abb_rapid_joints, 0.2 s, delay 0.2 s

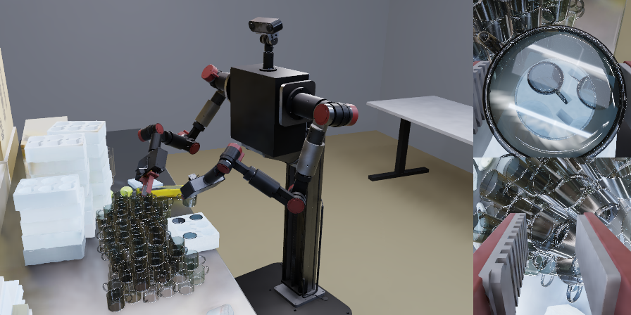R joints 128 -84 -107 -84 46 71 15, 547 -69 242, 50 65 -57, 30 -75 -59, 22. L joints -99 -100 131 -110 -33 84 31, 393 -16 214, 3 -79 -62, -99 -11 9, 54. Torso joints 650. Base. Camera 1166 1459 964, -52 -78 -34, -83 56 0
T_ROB_R: MoveAbsJ [127.7,-84.4,-106.9,-83.9,45.9,71.0,14.5], vmax, fine, tool0;
T_ROB_R: g_MoveTo 21.5;
T_ROB_L: MoveAbsJ [-99.0,-100.3,130.7,-110.3,-33.3,84.4,31.4], vmax, fine, tool0;
T_ROB_L: g_MoveTo 54.2;
Set_torso [649.6];
Set_base [0.0,0.0,0.0];

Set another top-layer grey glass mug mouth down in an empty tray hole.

T_ROB_R: MoveAbsJ [132.9,-87.7,-111.2,-81.3,37.3,75.6,18.2], vmax, fine, tool0;
T_ROB_R: g_MoveTo 22.1;
T_ROB_L: MoveAbsJ [-100.5,-101.0,139.0,-109.7,-24.9,88.0,29.1], vmax, fine, tool0;
T_ROB_L: g_MoveTo 44.0;
